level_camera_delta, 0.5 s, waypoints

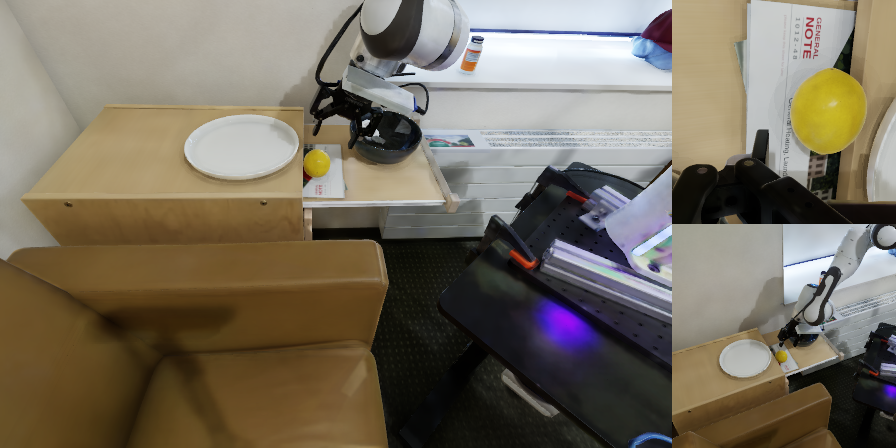R 11 387 621, -38 93 -3, -92 -38 -5, 77. Camera 492, 4 73 69, 100 -5 0

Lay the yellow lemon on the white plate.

R472555502500500501499
